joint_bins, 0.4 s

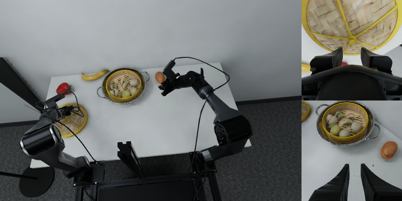R joints 13 86 -63 37 42 -58, 353 -121 212, 41 53 -74, 78 -63 -2, 19. L joints 24 88 -40 0 16 -6, 306 441 81, 42 25 -87, -50 87 1, 36. Camera -142 -36 949, 49 -2 -87, -8 -100 -2

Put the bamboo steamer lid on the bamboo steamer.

128 128 128 128 128 128 49 128 137 133 129 114 127 91
